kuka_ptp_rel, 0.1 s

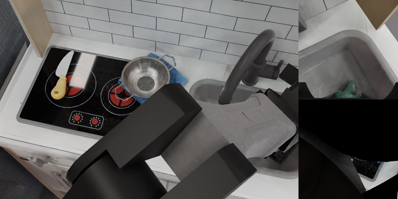R joints -42 134 91 -17 -6 -10, 386 -334 -30, 45 -26 -86, -50 -87 0, 48. Camera 103 -165 597, 47 10 -88, 21 -98 0

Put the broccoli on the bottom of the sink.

GRIP(41.7)
